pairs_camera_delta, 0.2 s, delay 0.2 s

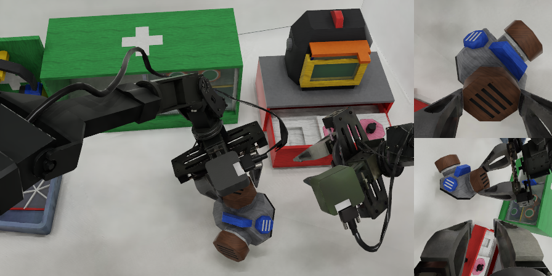R 151 47 689, -56 15 82, -39 -91 -10, 31. L 49 83 751, 36 73 59, -91 40 6, 56. Camera 826, 0 -55 -83

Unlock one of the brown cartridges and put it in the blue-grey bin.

R: position x=+1 y=+12 z=+7 rotation rx=-1.4 ry=+0.7 rz=-1.0 grip=+1 | L: position x=+50 y=-58 z=-4 rotation rx=+2.0 ry=+1.0 rz=-29.6 grip=-41
